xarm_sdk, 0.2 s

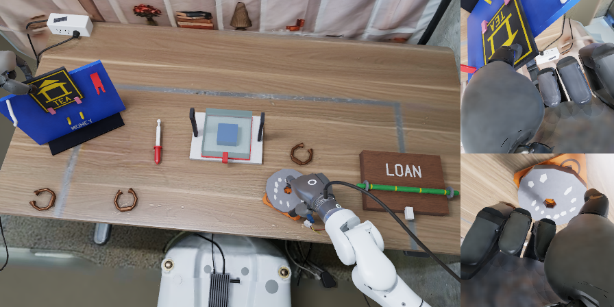R 387 -181 66, 0 0 -100, -100 -1 0, 69, tips -69 -126 233, -69 -210 232, -28 -136 138, -7 -141 132, 7 -153 121. L 594 507 276, 13 -4 -99, 80 60 8, 4, tips -57 160 215, -59 174 216, -32 148 126, -15 158 120, 5 161 111. Camera 110 -17 1036, 39 2 -92, 5 -100 0
right.set_servo_cartesian([387.3, -181.4, 65.5, 179.9, 0.2, -89.5])
right.set_gripper_position(613)
right.move_thumb(-69.2, -125.5, 232.7)
right.move_index(-69.3, -209.9, 231.6)
right.move_middle(-28.2, -136.3, 137.7)
right.move_ring(-6.8, -140.8, 132.4)
right.move_little(6.8, -152.6, 120.6)
left.set_servo_cartesian([594.0, 506.7, 275.9, 175.5, 6.5, 126.6])
left.set_gripper_position(37)
left.move_thumb(-56.7, 160.1, 215.2)
left.move_index(-58.9, 174.1, 216.3)
left.move_middle(-31.8, 148.4, 125.7)
left.move_ring(-15.4, 157.6, 120.1)
left.move_little(4.8, 161.5, 111.0)

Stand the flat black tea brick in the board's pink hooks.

right.set_servo_cartesian([386.6, -182.3, 52.6, 179.8, 0.2, -89.5])
right.set_gripper_position(605)
right.move_index(-69.3, -210.0, 231.5)
left.set_servo_cartesian([594.0, 507.5, 275.3, 175.6, 6.5, 126.6])
left.set_gripper_position(271)
left.move_thumb(-63.2, 149.3, 220.1)
left.move_index(-63.5, 184.4, 219.8)
